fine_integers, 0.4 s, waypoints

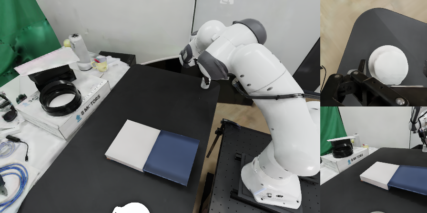R 332 -573 64, -32 -10 -94, -35 94 1, 84. Camera 282 406 842, 24 -62 -75, -93 -36 0
33243,-57298,6373,4991,-27605,665,8409

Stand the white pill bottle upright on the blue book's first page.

33617,-58441,5277,5012,-27869,681,4418
